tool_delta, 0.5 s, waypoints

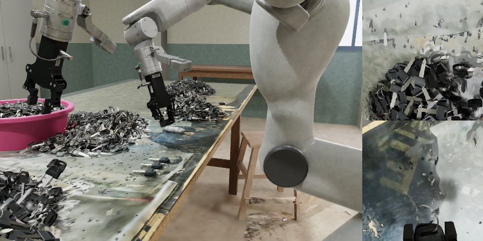R -40 216 936, 30 94 -14, -65 10 -75, 28. L -277 116 655, -35 93 13, 80 37 -48, 36. Camera 294, 0 23 97, 100 -1 0

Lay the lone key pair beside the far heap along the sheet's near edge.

R551550524504503461490 L501500500500500500501
